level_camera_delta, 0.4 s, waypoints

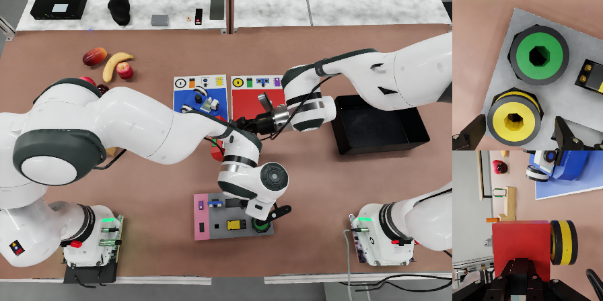R -1 771 367, -90 43 -2, 43 90 1, 19. L 101 892 136, -1 100 0, -92 -1 -40, 85. Camera 936, -2 93 36, 100 2 0

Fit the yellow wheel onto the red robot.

R500500500500500500481 L507505501500499499501
